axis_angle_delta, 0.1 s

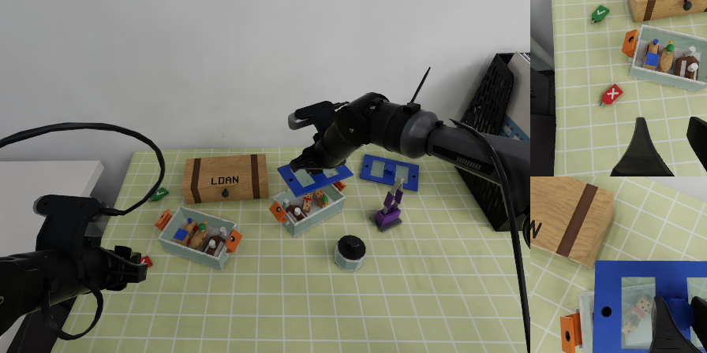R 453 -48 117, 44 18 -88, 41 -91 1, 24. L 222 270 162, 56 -7 -82, -12 -99 0, 36. Camera 13 42 567, 67 2 -74, 0 -100 -3

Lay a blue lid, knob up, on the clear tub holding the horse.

right position: -1.5 1.0 -0.5; rotation: 0.29 -0.31 0.90 4.9; gripper: 1.1
left position: 0.0 0.0 0.0; gripper: 3.8
